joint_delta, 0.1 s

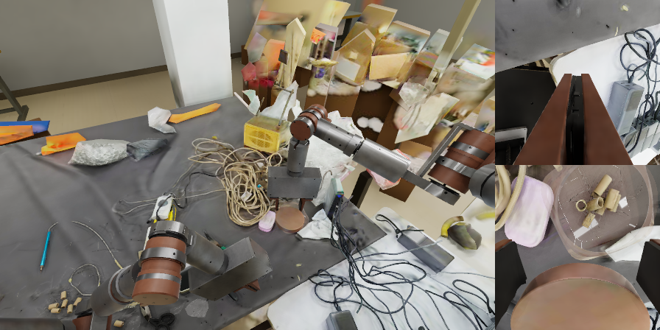R joints -21 79 34 -61 57 101 56, 634 -133 110, 2 0 -100, -7 -100 -1, 67. L joints -110 -104 158 -121 -11 111 -105, 387 -12 134, 11 -46 -88, 22 -85 47, 0. Torso joints 503. Base. Camera 152 0 691, 76 -1 -65, -2 -100 -1

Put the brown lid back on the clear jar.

R510487531593466478592494 B500500500
